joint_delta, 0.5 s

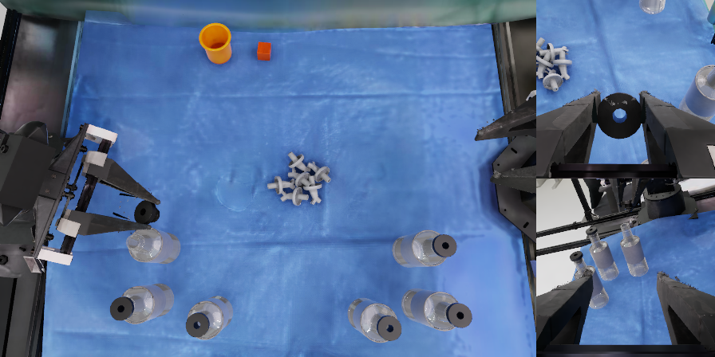R joints 5 -60 62 -12 6 29, -30 -201 326, -8 99 -10, 96 5 -28, 42. L joints -14 -45 59 -1 17 2, -74 171 231, -20 -83 -52, -97 25 -1, 25. Camera -142 5 680, 24 4 -97, 1 -100 -4

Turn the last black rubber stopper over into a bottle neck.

R527424477596626236501 L447538391495784508475
